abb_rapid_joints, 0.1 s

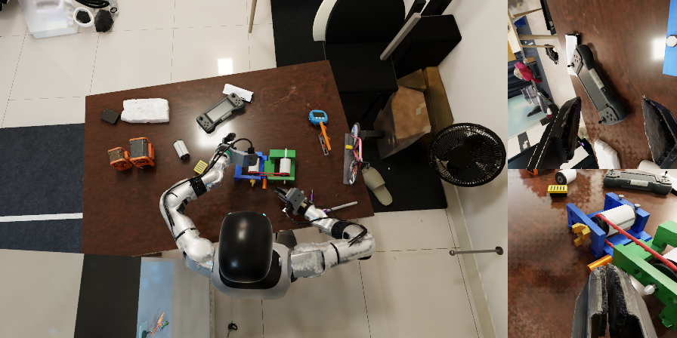R joints -33 -69 78 -7 48 -37 -1, 246 -86 73, 61 76 -24, 78 -63 -1, 0. L joints -78 50 -71 -4 10 46 -36, 414 86 125, 73 -16 -66, -63 22 -75, 58. Camera 1 -12 1078, 31 2 -95, 1 -100 -1
T_ROB_R: MoveAbsJ [-33.1,-68.6,78.5,-7.1,47.7,-36.5,-1.5], vmax, fine, tool0;
T_ROB_R: g_MoveTo 0.0;
T_ROB_L: MoveAbsJ [-78.0,50.5,-70.7,-3.7,10.3,45.5,-36.5], vmax, fine, tool0;
T_ROB_L: g_MoveTo 57.6;

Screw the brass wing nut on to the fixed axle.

T_ROB_R: MoveAbsJ [-32.3,-68.3,78.9,-8.7,46.1,-36.5,-3.3], vmax, fine, tool0;
T_ROB_L: MoveAbsJ [-77.5,50.2,-67.4,-1.6,8.0,44.5,-35.1], vmax, fine, tool0;
T_ROB_L: g_MoveTo 58.3;
